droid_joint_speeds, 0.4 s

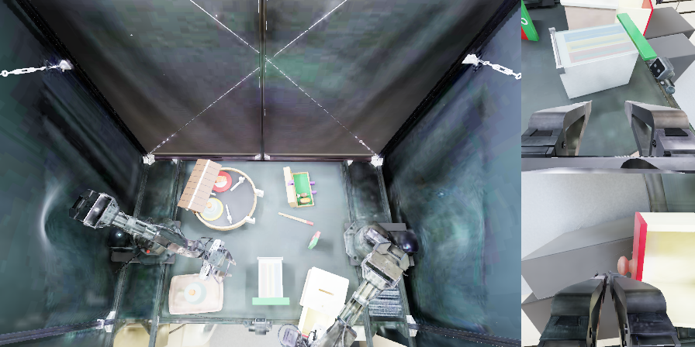R joints 52 22 -4 3 65 71, -388 -183 101, -12 2 -99, 94 -33 -12, 0. L joints -18 -18 55 -42 2 39, -124 118 155, -29 -73 -62, -95 31 7, 36. Camera -221 -1 1245, 42 1 -91, 1 -100 0

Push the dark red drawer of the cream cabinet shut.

[0.04, 0.16, 0.04, 0.00, -0.20, 0.03, 1.00, 0.56, -0.17, -0.21, 0.52, 0.94, 0.05, 0.42]
